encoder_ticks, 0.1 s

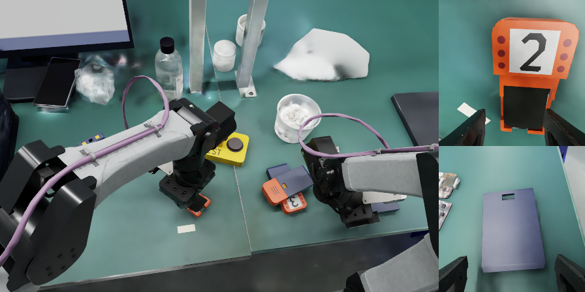R joints 3 94 32 -29 49 98, 208 -428 31, 2 -76 -65, -99 5 -9, 68. L joints -51 134 110 -69 3 -96, 269 -31 40, -9 2 -100, 71 -70 -8, 45. Camera -1 -1 707, 49 -15 -86, -16 -98 8
2081,3119,2408,1723,2606,3166,68,1473,3577,3294,1258,2087,960,45

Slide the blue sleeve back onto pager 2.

2081,3119,2408,1723,2606,3166,68,1473,3568,3291,1261,2091,963,44
